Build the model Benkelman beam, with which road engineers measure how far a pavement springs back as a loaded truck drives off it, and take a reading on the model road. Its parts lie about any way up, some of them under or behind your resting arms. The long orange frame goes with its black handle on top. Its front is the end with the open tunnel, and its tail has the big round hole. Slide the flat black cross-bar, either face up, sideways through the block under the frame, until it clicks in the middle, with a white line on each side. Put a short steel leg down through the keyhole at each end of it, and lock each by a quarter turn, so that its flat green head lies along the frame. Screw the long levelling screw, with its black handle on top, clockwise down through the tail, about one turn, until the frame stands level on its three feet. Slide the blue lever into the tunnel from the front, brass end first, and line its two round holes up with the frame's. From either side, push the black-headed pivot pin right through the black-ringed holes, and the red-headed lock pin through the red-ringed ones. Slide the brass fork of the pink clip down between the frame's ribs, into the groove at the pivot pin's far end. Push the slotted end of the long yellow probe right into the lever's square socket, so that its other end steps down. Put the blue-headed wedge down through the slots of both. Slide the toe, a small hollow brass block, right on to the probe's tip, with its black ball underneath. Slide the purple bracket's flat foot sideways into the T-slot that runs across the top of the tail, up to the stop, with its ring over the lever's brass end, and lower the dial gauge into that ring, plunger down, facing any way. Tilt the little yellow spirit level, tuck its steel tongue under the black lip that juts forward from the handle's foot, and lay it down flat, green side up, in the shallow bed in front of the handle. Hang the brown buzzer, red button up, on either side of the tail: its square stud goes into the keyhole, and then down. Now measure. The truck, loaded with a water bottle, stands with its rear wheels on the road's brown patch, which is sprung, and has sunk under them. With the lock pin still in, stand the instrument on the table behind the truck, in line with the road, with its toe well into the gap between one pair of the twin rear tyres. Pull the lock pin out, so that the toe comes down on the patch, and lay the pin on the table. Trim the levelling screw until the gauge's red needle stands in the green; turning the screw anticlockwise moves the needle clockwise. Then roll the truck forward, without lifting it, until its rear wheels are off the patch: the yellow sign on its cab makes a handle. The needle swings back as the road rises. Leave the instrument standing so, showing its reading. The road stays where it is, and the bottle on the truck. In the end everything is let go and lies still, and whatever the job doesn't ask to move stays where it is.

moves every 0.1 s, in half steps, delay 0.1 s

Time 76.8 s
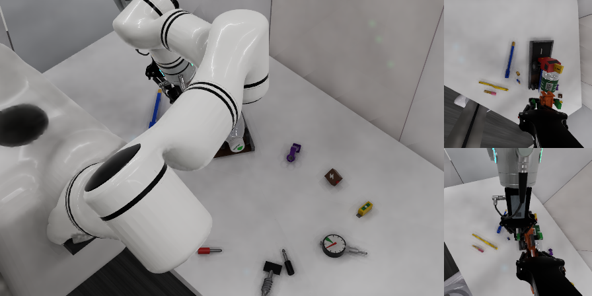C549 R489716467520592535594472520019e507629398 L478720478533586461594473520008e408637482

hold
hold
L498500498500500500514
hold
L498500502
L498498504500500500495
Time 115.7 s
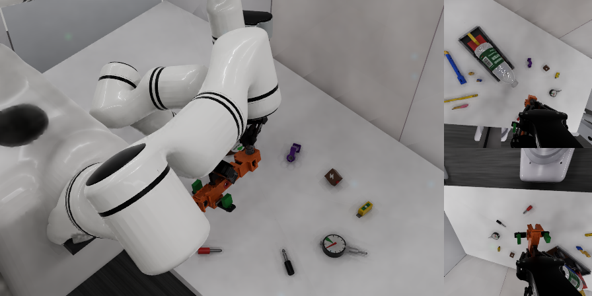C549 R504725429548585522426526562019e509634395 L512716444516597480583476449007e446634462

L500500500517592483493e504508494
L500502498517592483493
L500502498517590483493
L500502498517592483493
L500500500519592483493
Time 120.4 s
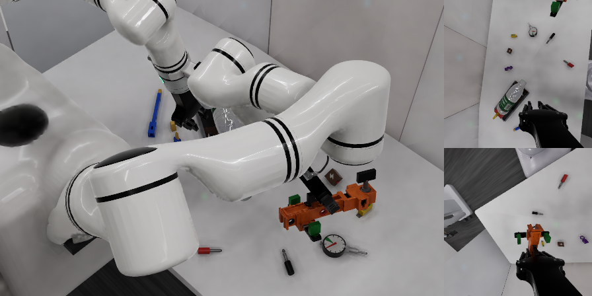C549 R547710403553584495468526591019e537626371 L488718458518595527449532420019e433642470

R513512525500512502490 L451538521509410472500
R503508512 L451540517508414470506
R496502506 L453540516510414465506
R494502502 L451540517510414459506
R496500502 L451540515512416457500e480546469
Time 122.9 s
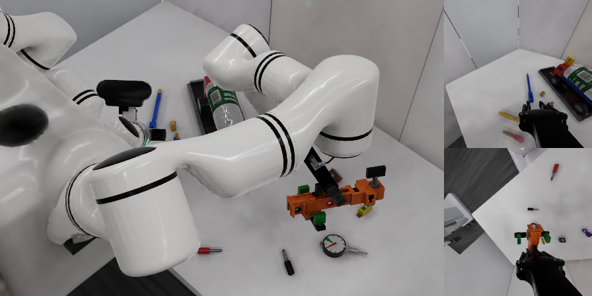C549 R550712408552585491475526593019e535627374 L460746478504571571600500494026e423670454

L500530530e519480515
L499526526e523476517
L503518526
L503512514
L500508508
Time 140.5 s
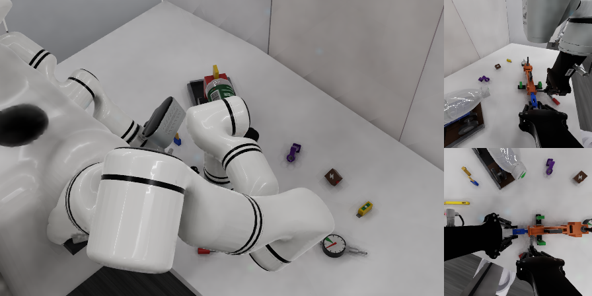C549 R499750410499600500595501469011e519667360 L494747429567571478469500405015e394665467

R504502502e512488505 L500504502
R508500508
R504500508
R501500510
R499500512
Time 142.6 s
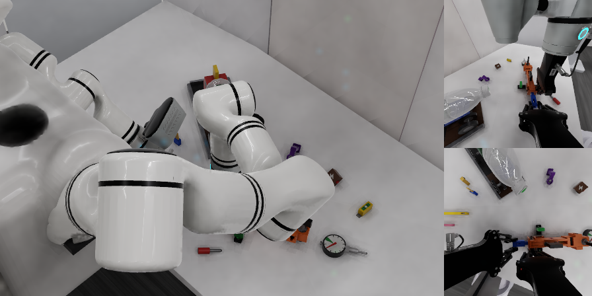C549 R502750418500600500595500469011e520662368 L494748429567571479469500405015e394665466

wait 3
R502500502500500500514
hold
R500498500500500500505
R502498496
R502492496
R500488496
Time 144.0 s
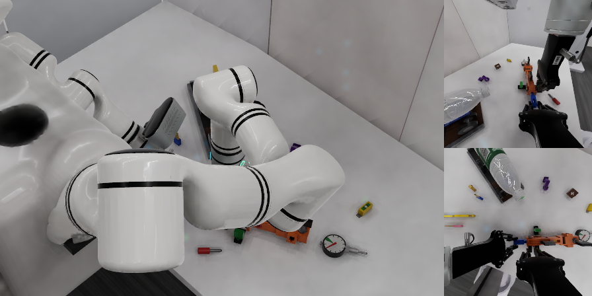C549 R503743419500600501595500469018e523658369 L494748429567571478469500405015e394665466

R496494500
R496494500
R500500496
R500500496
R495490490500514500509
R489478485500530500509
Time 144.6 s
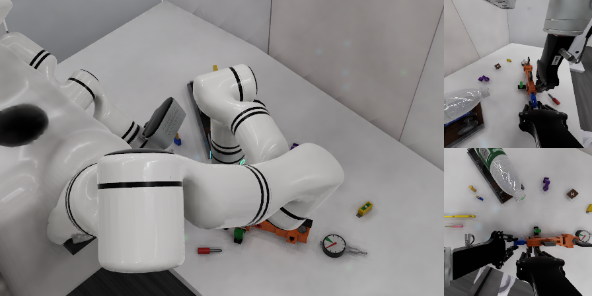C549 R502742419500600501594501467020e523658369 L494748429567571478469500405015e394665466

R483472475500554500507
R476468469498572500500
R468484464498576502500
R464500466500574502500
R466522464498576502500
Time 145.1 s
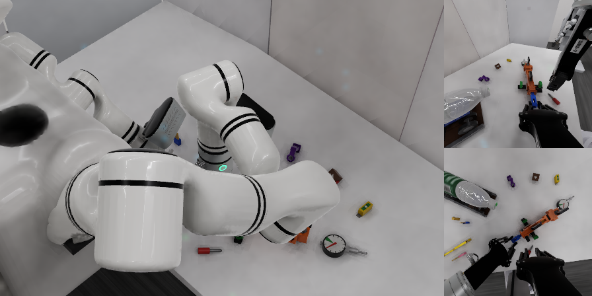C549 R497736413500600501560501420027e521663366 L494748429567571479469500405015e394665466

R464538466498576502500
R470540471498556502500
R475534479500538502500
R486518491500520502500e499506490
R490506497e508496500
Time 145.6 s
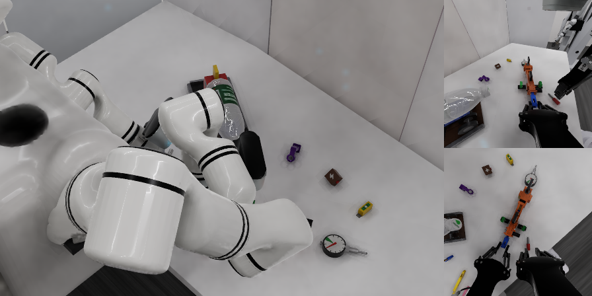C549 R492744407500600501512501401027e513672360 L494748429567571479469500405015e394665466

hold
hold
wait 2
R500510500
R500520502
R500532502502500498495
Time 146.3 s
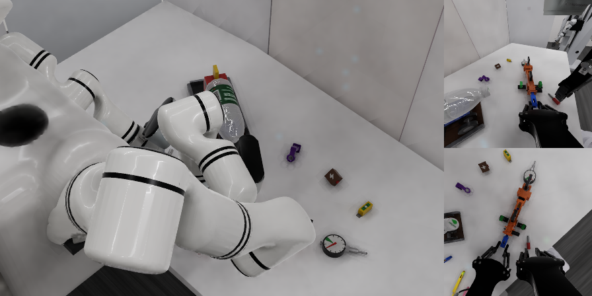C549 R491745407499600500511501401027e514671360 L494748429567571479469500405015e394665466

R498542502502500500495e508496498
R494538502e510492501
R504528502
R500518502
R500512500
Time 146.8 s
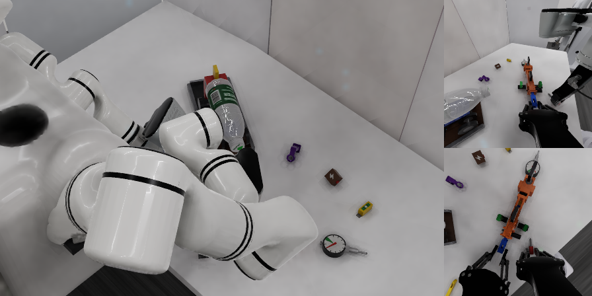C549 R491753407500600501511501401023e515671359 L494748429567571479469500405015e394665466

R496508500500500500495e510490507
R496506500500500500495e514486509
R502502502500498500491
R502502500500500500494
R500500500500500500483
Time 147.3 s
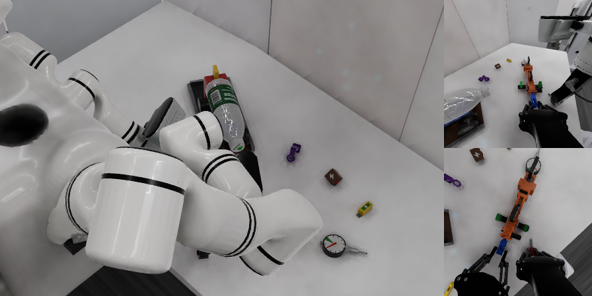C549 R491755407500600501511501401015e516669360 L494748429567571479469500405015e394665466

R500500500500500500486
R500500500500500500489
R500500500500500500489
R500500500500500500489
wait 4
R500492500
R500484500
R502466500500498500490
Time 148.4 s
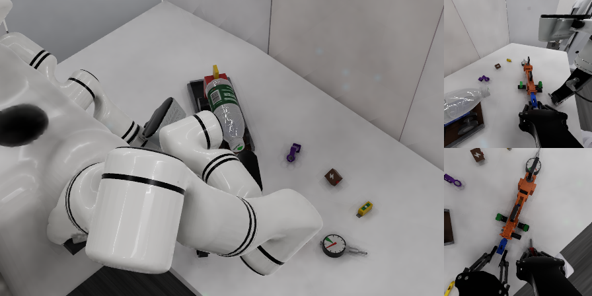C549 R491754407500600501511501401011e517669360 L494748429567571479469500405015e394665466

R504452498500496500490
R522444495511470509490
R538446490519446517490e576454430
R563466483525436519490
R563484483531428522490
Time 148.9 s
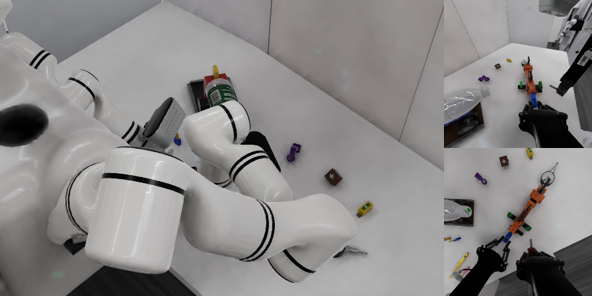C549 R494742407489599510540513409011e526663352 L494748429567571479469500405015e394665466

R565506479535434518490
R545510484522466509490
R535514484519468511490e496500452
R522510497520468509490e492506470
R534530494524470509490
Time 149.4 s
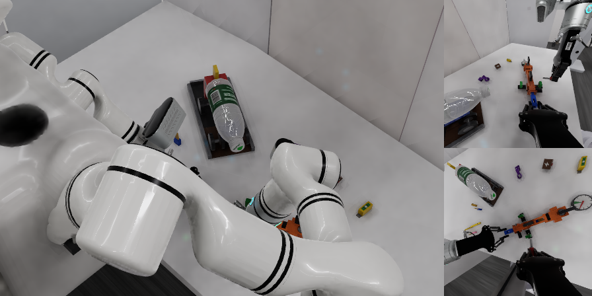C549 R506743404469592523575539447011e534656333 L494748429567571479469500405015e394665466

R534540498533454510490
R526532499520476509490
R505512518506494508490
R502504532504496504490
R504498532
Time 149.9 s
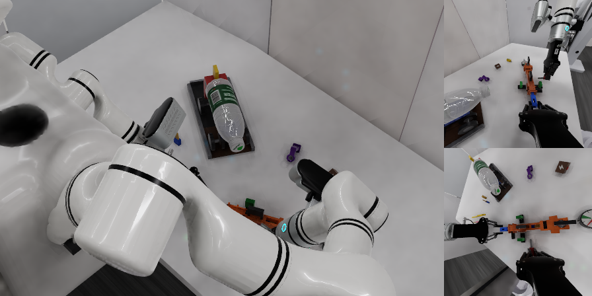C549 R513750404458586529582549472011e532659332 L494748429567571479469500405015e394665466

R499498520
R499498510
R496498504
R494500502
R496500502
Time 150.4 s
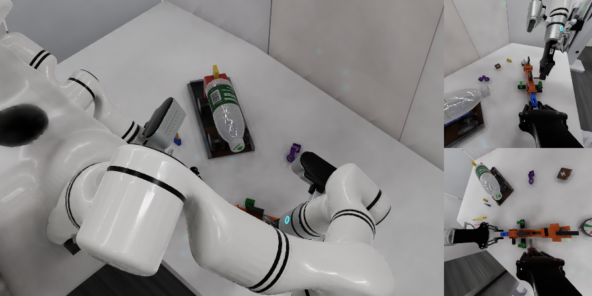C549 R514749408458586530582550473011e532659336 L494748429567571479469500405015e394665466

R496500502
R496500502
R496500500
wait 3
R500500500
hold
R500500502
L500502500500500498490
R500500504
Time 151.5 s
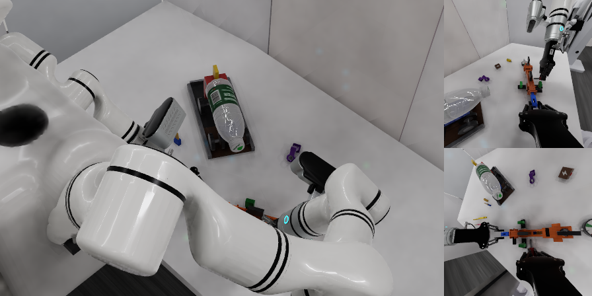C549 R513749408458586530582550473011e532659336 L494748429568571479469500405015e394665466

R502500504
R502500508
R503500510
R503500512
R503500512
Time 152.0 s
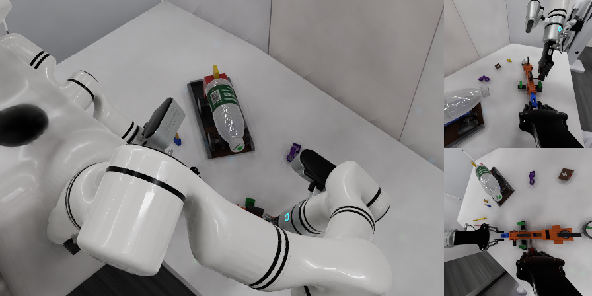C549 R514750409458586530582550473011e532659338 L494748429568570479469500405015e394665466

R505498520
R507498526
R507498526
R507500522
R505500516
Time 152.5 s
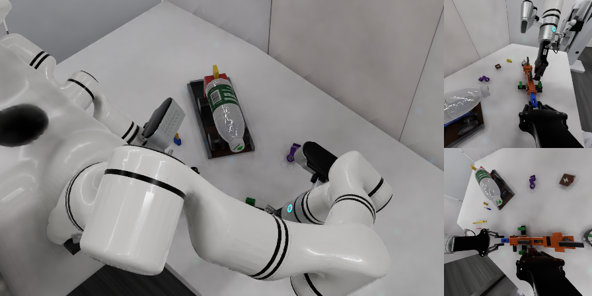C549 R515750414457586530582550473011e532659342 L494748429568570479469501405015e394665466

R503500512
R500500506
hold
hold
hold
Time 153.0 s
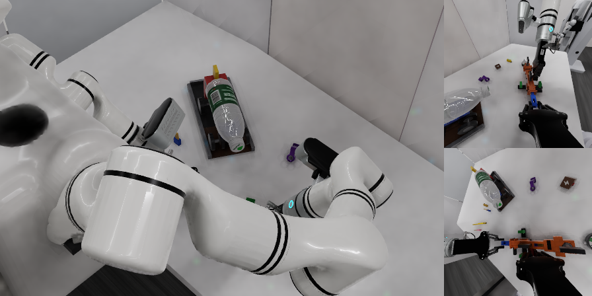C549 R516750416458586530582550473011e532659345 L494748429568570479469500405015e394665466

R500500500500500500514 L500500500500500500514
R500498500 L498498500
R502498500500500500505 L498498500500500500505
L498498502500500500495
R506494496 L494494504500500500495
R508488496 L492490504
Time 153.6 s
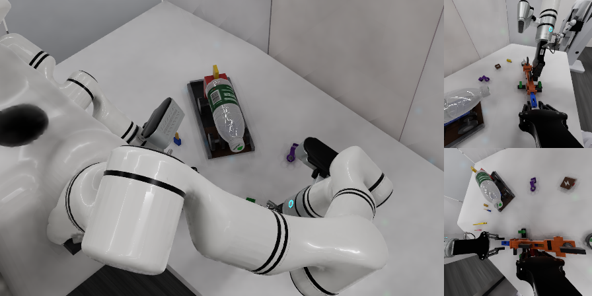C549 R516749416457585530582550473018e532658345 L494747429568570478469500405021e393665466

R515474489 L480480507
R521464485 L471472512
R523470485 L475476513
R519480487 L481484513
R510480493502488494500 L487492511496490506500
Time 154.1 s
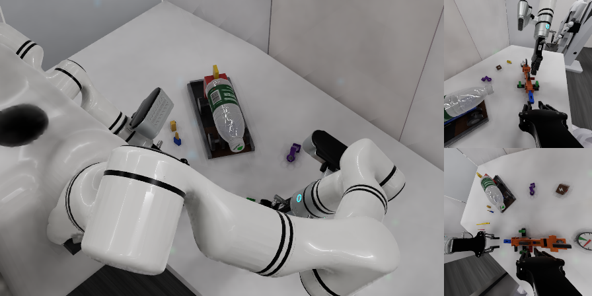C549 R519743414457585530582550474018e535655342 L489742430568570478469500405021e389662468

R504474500505476486500 L491498511493484510500
R504458508513448473500 L485500513481466523500
R506448508518426465500 L477500515474450533500
R507452514518418463500 L471502520470438540500
R507464512516414463500 L465504522466428546500
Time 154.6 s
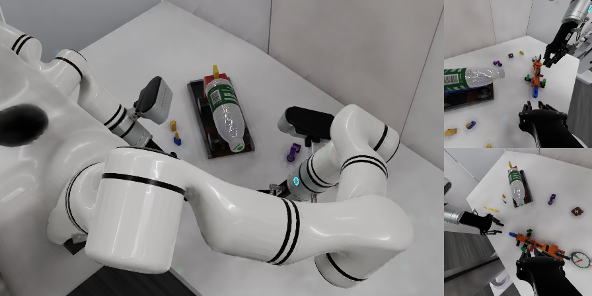C549 R518733416463590522593533517018e538649346 L484742435558580486501483402021e388664466

R507476514514412465504e500480548 L465502522468422546500
R507486514512412467500e495486550 L467500518472422543500
R499504514509412472500 L467500518480420539500
R499514514507412474500 L467502522484418539500
R499516510503436482500 L467502522490416537500e575508482
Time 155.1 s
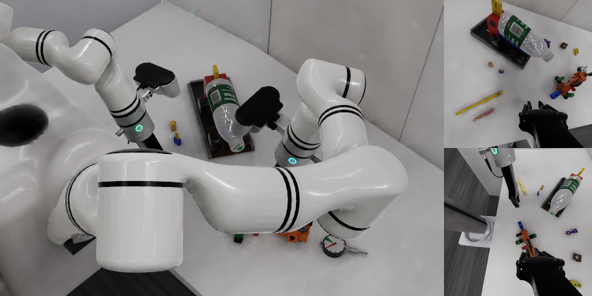C549 R519730419477597511560505580021e538644357 L475743441532595496569474432021e399670461

R498512508501460490500 L467500522496414536500e577500484
R502508502500482494500 L467500522504414534500
L469500524510412532500
L469500520516414529500
L467500522519414527500e567478486
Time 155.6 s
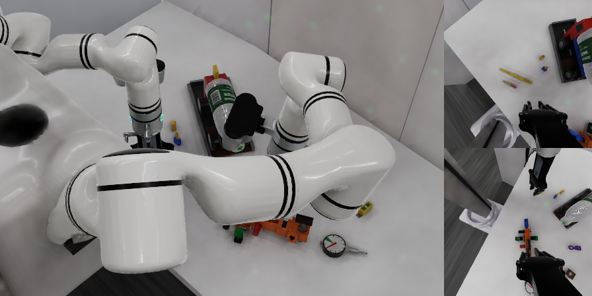C549 R519732420483598506530500595021e536643363 L465744449498600507600501509021e417671455

L467500522525414525500e564472493
L467498530531418524500
L471498524535422522500
L471498520537426520500
L481498515527446515500e551466487
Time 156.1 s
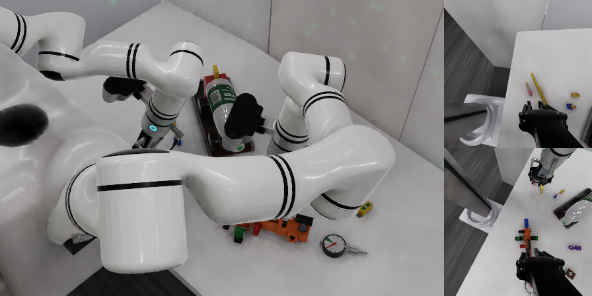C549 R519733420484598506530500595021e536643363 L455745456462591518554507584021e434666448

L490498509516468509500e538466498
L498496508508486504500
L502498504
hold
hold
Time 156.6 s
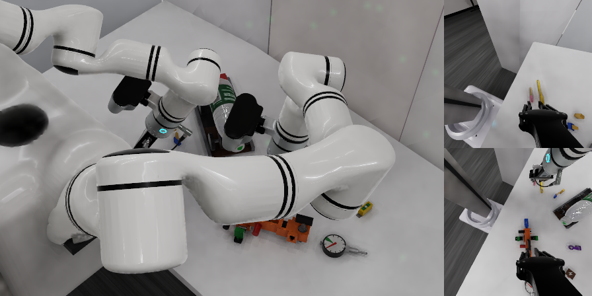C549 R519733420484599506530500595021e536643363 L452745458453586518536500593021e441661446

hold
R498510500 L498508502
R496518502 L492518504
R492532504 L484528505
R492542504 L480536505
R490540503 L480534505e489504511
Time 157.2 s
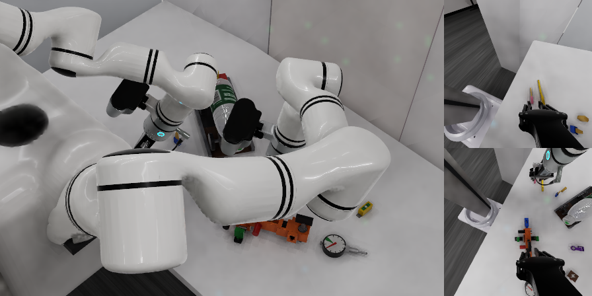C549 R519737420484599505530500595021e535645364 L451749459453586518536499593021e440662446

R490532503 L484528505e491500513
R492522502 L490516507
R496514500 L494510504
R496508502500500502493 L496506502500498500493
R498506500500500502493 L496504500500498500493
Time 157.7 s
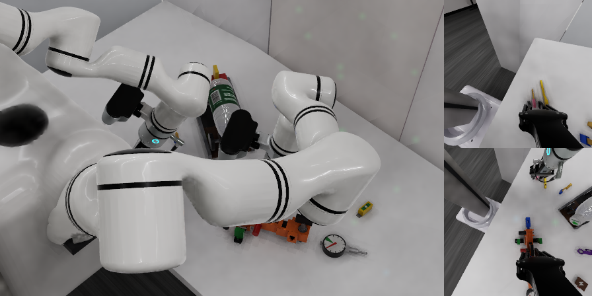C549 R518743421484599505530500595020e533648365 L448754460453586518535500594020e438663447

R496504502500500502490 L496502500500500500490
R494504504500500502494 L498502500500500500494e501492512
R496502504500500500487 L500502502500500500488e503490512
R496500504502500500489 L502500504500500498491
R496500502502500500493 L500500502500500498494
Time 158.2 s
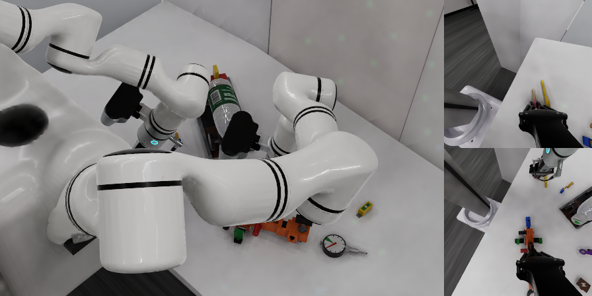C549 R518744421484599504530501595008e532649366 L447754460453586518535500594007e439662448

R498500502500500502493 L498500498500498500494
R502500500500500500493 L500500500500500500494
hold
hold
hold
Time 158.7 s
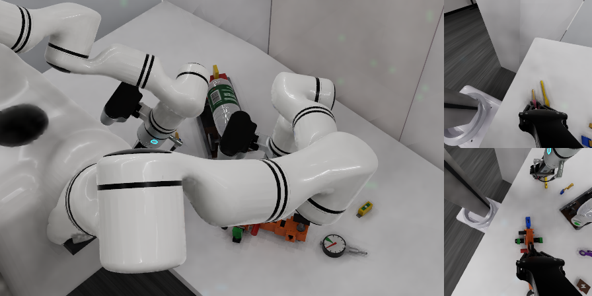C549 R517744421483598505530500596008e532649366 L447754460453586518535500594007e438662449

hold
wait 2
L500490500
L500482500
L504464498500498498494
L510452495498498492494
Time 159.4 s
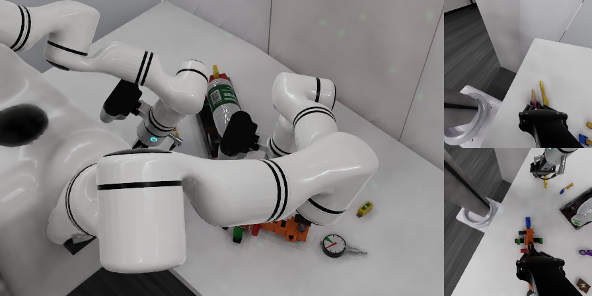C549 R517744421484599505530500595008e532649365 L448752460454587518535499593007e437662451

L531456486493500476494
L547466478488498463494e449490559
L560474469484498455494e439494555
L566476469483498449494
L572478464483498447494
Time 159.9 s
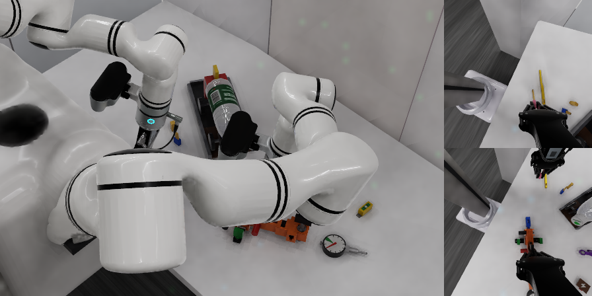C549 R517744421484599505530500595008e532649365 L460742453482598508535498594007e426661461

L570478466483498447494
L572478466483496447494
L570478464481496447494
L574478462481498445494
L572478464481496447494
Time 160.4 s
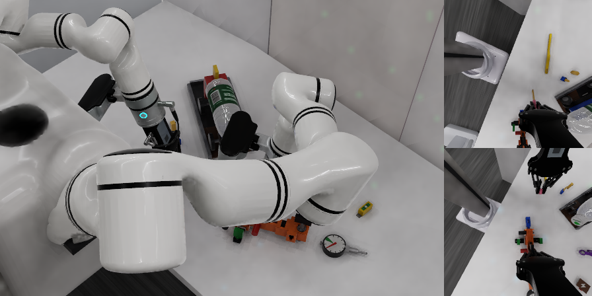C549 R517744421484599505530500595008e532649365 L480736442531595492533497595007e405667463

L572476464481496447494
L572476460479498447494
L572476458479498447494
L572478460477496447494
L558490469480496457494
